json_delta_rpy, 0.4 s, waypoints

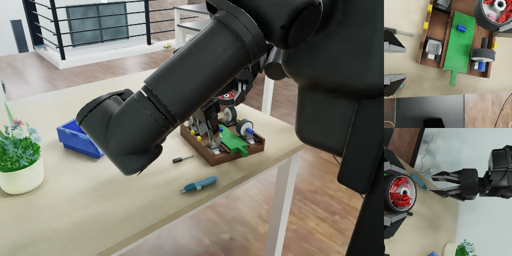R 329 -20 165, -32 88 -36, 94 34 0, 56. L 250 123 130, 8 -32 -94, -100 -5 -6, 33. Camera -322 627 551, 69 -54 -47, -62 -79 0

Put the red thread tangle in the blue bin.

{"right": {"position": {"x": -0.1, "y": 0.2, "z": 0.2}, "grip": 0.14}, "left": {"position": {"x": 52.9, "y": -42.3, "z": 75.6}, "rotation": {"roll": -22.5, "pitch": -0.2, "yaw": 14.9}, "grip": 0.26}}
